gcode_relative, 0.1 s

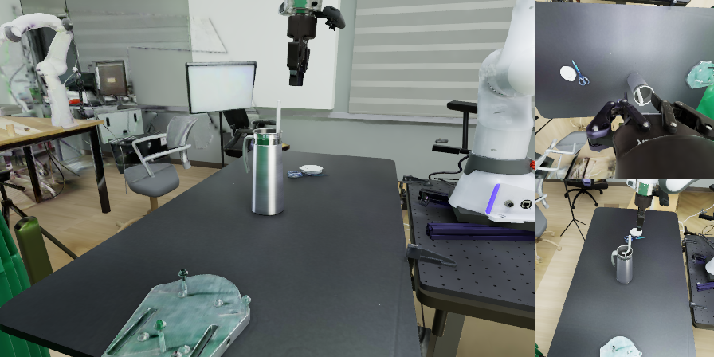R 502 35 358, 6 6 -100, -1 100 6, 58. Camera 260 917 391, 33 -89 -32, -94 -35 0

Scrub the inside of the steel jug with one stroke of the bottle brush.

G91 G1 X4.9 Y2.3 Z-0.9 A0.3 B-0.7 C0.8 S58.0
